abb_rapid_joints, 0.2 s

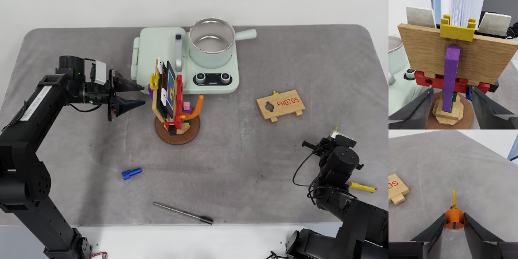R joints -24 79 15 40 0 3, 321 -450 62, 80 -40 -45, -45 -89 -1, 22. L joints 0 109 85 -42 75 60, 403 133 201, 10 -96 -25, -99 -13 11, 43. Camera -12 -12 873, 42 -1 -91, -1 -100 0
T_ROB_R: MoveAbsJ [-24.2,79.0,15.3,40.1,0.0,3.1], vmax, fine, tool0;
T_ROB_R: g_MoveTo 21.8;
T_ROB_L: MoveAbsJ [-0.5,108.8,85.0,-42.2,75.3,59.7], vmax, fine, tool0;
T_ROB_L: g_MoveTo 43.4;

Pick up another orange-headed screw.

T_ROB_R: MoveAbsJ [-18.2,76.4,19.1,39.4,-4.4,1.9], vmax, fine, tool0;
T_ROB_R: g_MoveTo 0.0;
T_ROB_L: MoveAbsJ [-2.5,102.9,93.0,-52.9,70.3,48.0], vmax, fine, tool0;
T_ROB_L: g_MoveTo 44.0;
